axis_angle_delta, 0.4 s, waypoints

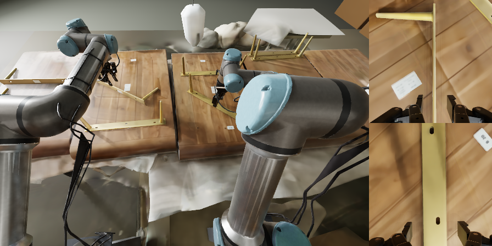R 674 -298 163, -1 0 -100, -74 67 1, 70. L 828 311 212, -16 -23 -96, -82 57 0, 40. Camera 79 -8 878, 54 -9 -84, -10 -99 4

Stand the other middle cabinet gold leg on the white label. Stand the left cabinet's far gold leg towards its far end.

right position: -0.3 -0.1 -2.0; rotation: -0.37 -0.87 -0.32 0.4; gripper: 6.2
left position: -0.2 -0.1 -4.4; rotation: 0.83 -0.56 -0.01 15.9; gripper: 4.0
